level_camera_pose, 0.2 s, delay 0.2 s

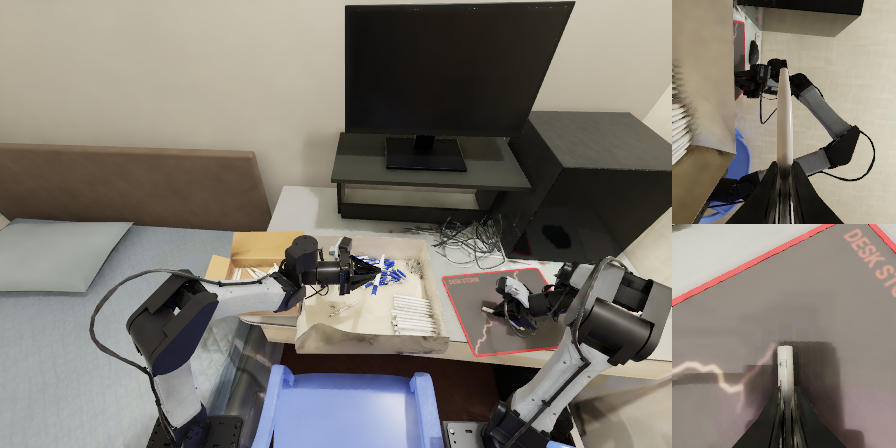R 435 776 394, -59 77 24, 40 2 92, 9. L 76 590 407, 99 9 6, 8 -99 10, 9. Camera 791, -2 72 70, 100 3 0
R609694349441577524540502592009 L519648352599509506508401510009

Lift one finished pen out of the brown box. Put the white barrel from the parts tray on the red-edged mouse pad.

R609694349441577524540502591028 L519646352600508506507401508004
